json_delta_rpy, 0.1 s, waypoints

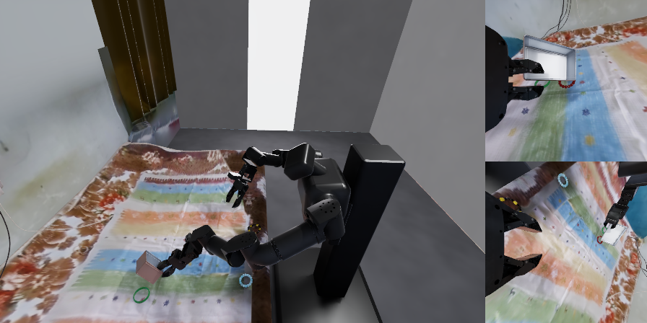R 421 -217 187, 44 39 -81, 65 -76 -1, 30. L 724 198 112, 73 10 -67, -68 7 -73, 2. Camera 283 825 1173, 5 -84 -54, -100 -6 0

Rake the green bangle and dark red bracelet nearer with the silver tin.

{"right": {"position": {"x": -0.2, "y": 0.1, "z": -0.2}, "rotation": {"roll": -0.1, "pitch": 0.1, "yaw": -0.1}, "grip": 0.36}, "left": {"position": {"x": -1.0, "y": 2.1, "z": -8.7}, "rotation": {"roll": -0.2, "pitch": 0.4, "yaw": 0.0}, "grip": 0.00}}
